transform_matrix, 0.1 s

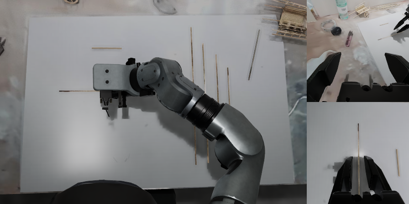R 284 20 48, -4 61 -79, 100 4 -2, 20. L 156 281 181, 77 -30 -57, -34 -94 3, 82. Camera 143 13 848, 14 -12 -98, 2 -99 12
right matrix: -0.020 0.999 -0.039 0.284 0.793 0.040 0.608 0.020 0.609 -0.018 -0.793 0.048; gripper: 0.020
left matrix: 0.542 -0.342 0.768 0.156 -0.168 -0.939 -0.299 0.281 0.823 0.033 -0.566 0.181; gripper: 0.082

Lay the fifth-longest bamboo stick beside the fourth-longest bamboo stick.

right matrix: -0.023 0.999 -0.029 0.285 0.792 0.036 0.609 0.020 0.610 -0.009 -0.792 0.043
left matrix: 0.542 -0.341 0.768 0.156 -0.169 -0.939 -0.298 0.281 0.823 0.032 -0.567 0.181
